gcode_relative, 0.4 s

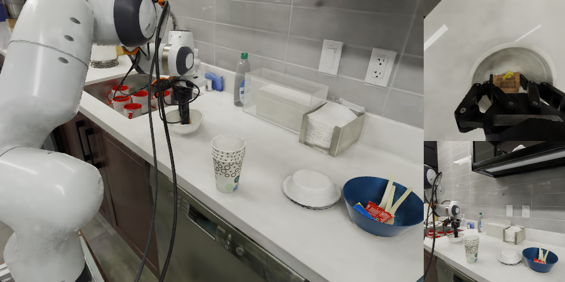R 543 426 10, -1 -3 -100, 44 90 -4, 66. Camera 13 -455 539, 52 69 -50, 80 -60 0

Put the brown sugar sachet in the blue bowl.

G91 G1 X0.0 Y0.0 Z0.0 A0.0 B0.0 C0.0 S66.3
